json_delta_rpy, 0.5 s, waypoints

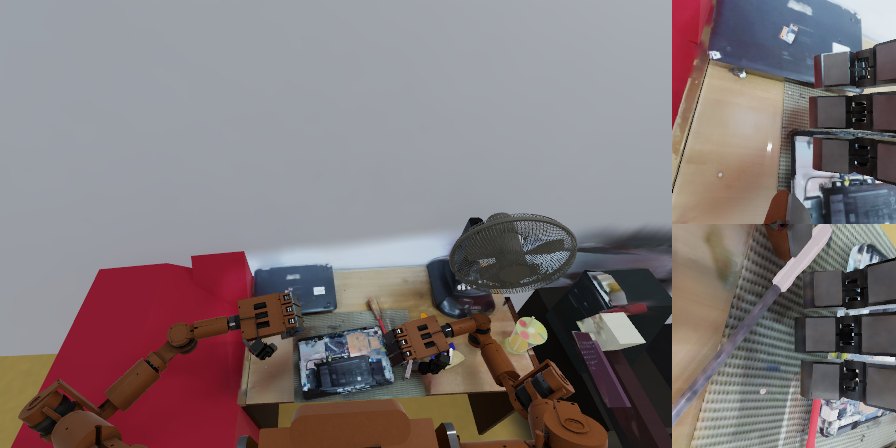R 360 -239 13, 0 1 -100, -60 -80 0, 22, tips -134 -57 127, -123 -85 122, -97 -109 120, -77 -136 108. L 412 194 166, 3 25 -97, 87 -48 -9, 37, tips -135 63 125, -131 104 124, -107 130 124, -84 155 114. Camera -61 17 1226, 67 -3 -74, -6 -100 -1

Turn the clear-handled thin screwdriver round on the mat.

{"right": {"position": {"x": -0.3, "y": -1.2, "z": -2.3}, "rotation": {"roll": 0.0, "pitch": 0.1, "yaw": 0.1}, "grip": 0.11, "thumb": {"thumb_x": -0.6, "thumb_y": -1.0, "thumb_z": -1.3}, "index": {"index_x": -1.4, "index_y": -0.3, "index_z": -3.0}, "middle": {"middle_x": 9.7, "middle_y": 9.4, "middle_z": -5.6}, "ring": {"ring_x": 9.0, "ring_y": 9.3, "ring_z": -5.5}}, "left": {"position": {"x": -0.1, "y": -0.1, "z": -0.1}, "grip": 0.30, "thumb": {"thumb_x": -0.3, "thumb_y": 0.5, "thumb_z": -0.6}, "index": {"index_x": -0.1, "index_y": 0.1, "index_z": -0.2}, "middle": {"middle_x": -0.3, "middle_y": 0.3, "middle_z": 0.0}, "ring": {"ring_x": -0.3, "ring_y": 0.3, "ring_z": 0.0}}}
